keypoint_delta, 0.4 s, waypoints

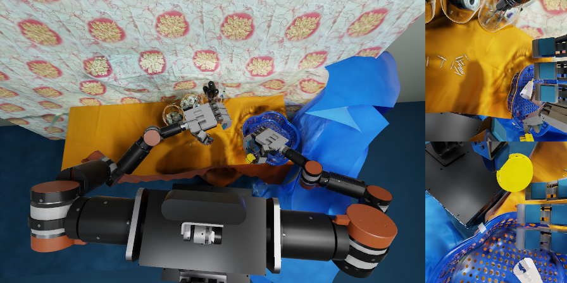R 199 1077 270, -14 88 -45, 14 -43 -89, 27, tips -98 -62 138, -102 -116 138, -65 -114 123, -39 -129 119. L 12 979 359, 11 99 2, 60 -8 80, 58, tips -101 58 140, -110 133 142, -81 146 139, -51 156 134. Camera 1238, 0 95 31, 100 0 0

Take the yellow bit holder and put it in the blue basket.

R522529542602503563587528563t500501500i500500500m500500500r500500500 L500500500503500504497500496t500500500i500500500m500500500r500500500
